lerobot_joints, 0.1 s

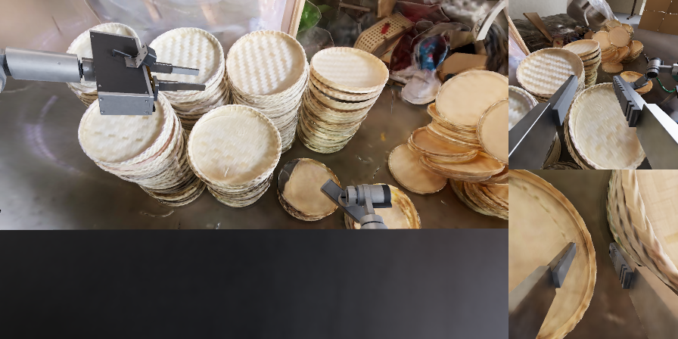R joints 103 -104 -74 -63 -32 58 46, 442 -327 80, 24 -24 -94, -73 -68 -1, 38. L joints -121 -59 128 -127 -61 59 7, 531 117 605, 33 -85 -42, -93 -36 0, 38. Torso joints 123. Base. Camera 145 0 961, 45 0 -89, 0 -100 0
{"right_j1.pos": 102.8, "right_j2.pos": -104.4, "right_j3.pos": -74.0, "right_j4.pos": -63.5, "right_j5.pos": -32.1, "right_j6.pos": 57.7, "right_j7.pos": 45.5, "right_grip.pos": 41, "left_j1.pos": -121.2, "left_j2.pos": -59.4, "left_j3.pos": 127.6, "left_j4.pos": -127.4, "left_j5.pos": -60.7, "left_j6.pos": 59.3, "left_j7.pos": 7.2, "left_grip.pos": 41, "t1.pos": 123.3, "forward.pos": 0.0, "left.pos": 0.0, "turn_left.pos": 0.0}

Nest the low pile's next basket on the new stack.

{"right_j1.pos": 101.5, "right_j2.pos": -105.7, "right_j3.pos": -74.5, "right_j4.pos": -71.4, "right_j5.pos": -31.3, "right_j6.pos": 63.3, "right_j7.pos": 42.1, "right_grip.pos": 41, "left_j1.pos": -121.2, "left_j2.pos": -59.4, "left_j3.pos": 127.6, "left_j4.pos": -127.4, "left_j5.pos": -60.7, "left_j6.pos": 59.3, "left_j7.pos": 7.2, "left_grip.pos": 41, "t1.pos": 123.3, "forward.pos": 0.0, "left.pos": 0.0, "turn_left.pos": 0.0}
